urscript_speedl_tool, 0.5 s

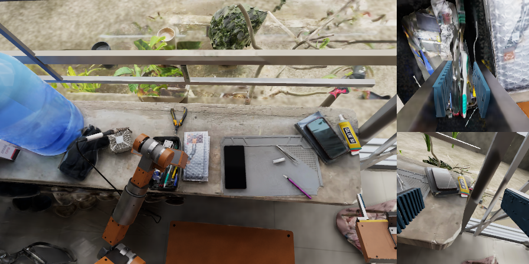R 439 727 54, 8 35 93, 96 -27 2, 88. L -186 814 203, 2 99 10, 96 1 -27, 22. Camera 870, -9 93 35, 100 10 0

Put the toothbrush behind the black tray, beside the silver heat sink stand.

speedl(in_tool([0.000, 0.000, 0.000, 0.00, 0.00, 0.00]), a=5) # right
rq_move(0) # right
speedl(in_tool([-0.003, 0.004, 0.047, 0.00, 0.00, 0.00]), a=5) # left
rq_move(208) # left
